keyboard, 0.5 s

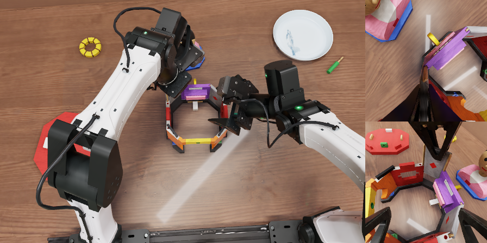R 74 718 293, -80 54 27, 27 -8 96, 84. L -32 718 348, 17 97 15, 73 -2 -68, 9. Camera 850, -2 94 33, 100 2 0

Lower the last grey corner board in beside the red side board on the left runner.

L> f13 w1 x9
